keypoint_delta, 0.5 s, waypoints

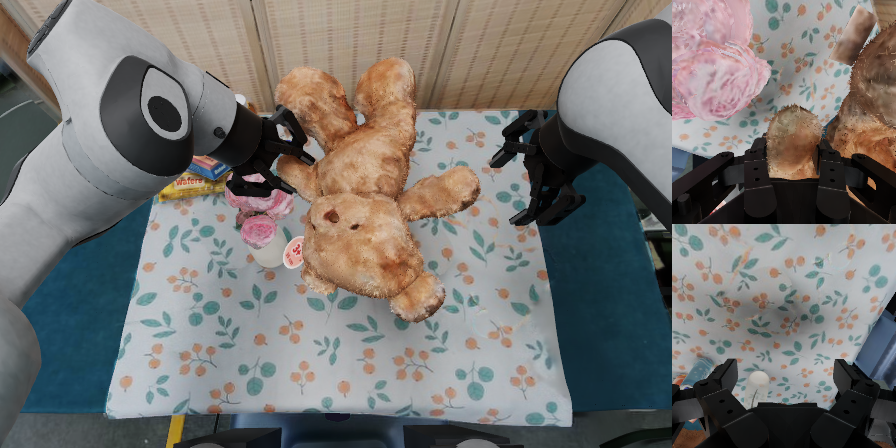R 233 526 275, -30 95 -4, 16 1 -99, 85. L -69 524 308, 55 83 5, 59 -43 69, 36. Camera 880, -2 92 39, 100 2 0

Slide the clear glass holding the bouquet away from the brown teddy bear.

R434591488435450518397458524 L392448530464517392495486459
